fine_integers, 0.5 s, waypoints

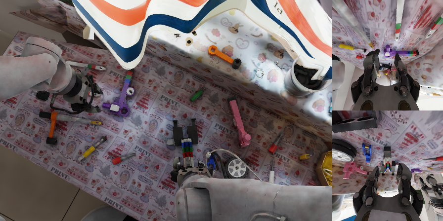R 297 33 64, 32 22 -92, -54 84 1, 50. L 340 343 56, 8 -33 -94, 98 21 1, 38. Camera 202 52 1030, 20 11 -97, 46 -89 0
29654,3299,6369,-7730,26412,1739,4983,34008,34348,5568,17960,22078,-3043,3757

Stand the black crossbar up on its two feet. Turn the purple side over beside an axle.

31232,4088,2718,-7709,26384,1717,4972,34484,32685,1548,17988,22073,-2954,3822
